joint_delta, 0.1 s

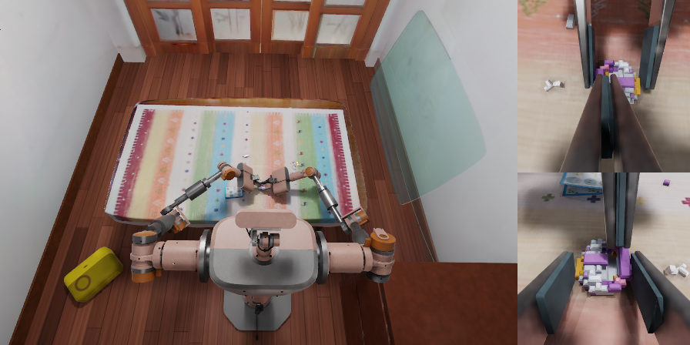R joints 135 -83 -127 -48 85 72 -83, 483 -15 18, -5 82 -57, 100 6 0, 39. L joints -119 -87 144 -84 -45 65 35, 491 12 36, 6 -61 -79, -100 -7 -1, 0. Camera -184 26 1425, 48 -1 -88, 1 -100 2

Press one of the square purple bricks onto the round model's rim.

R500502502501502500498493 L495500500497499508496500
